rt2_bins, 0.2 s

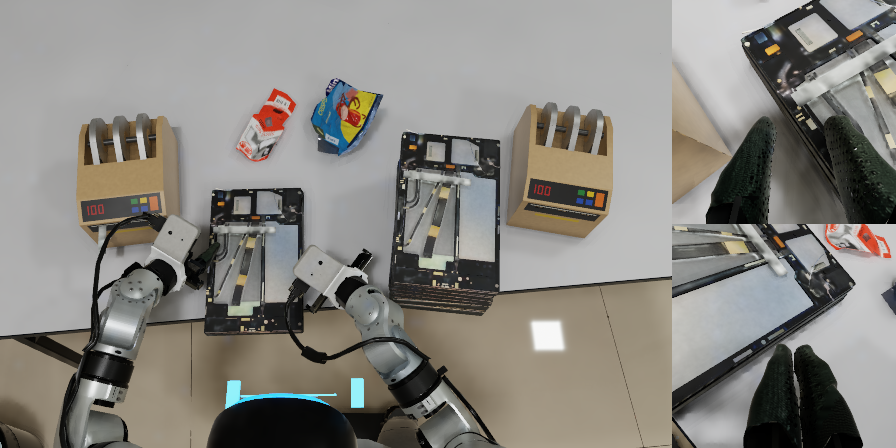R 340 13 61, 68 50 -53, 72 -60 35, 0. L 373 190 52, 71 -35 -61, -52 -85 -11, 28. Camera 13 -7 944, 40 -2 -92, -2 -100 1

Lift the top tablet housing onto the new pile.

0 128 128 128 128 128 128 255 112 138 125 93 125 148 157
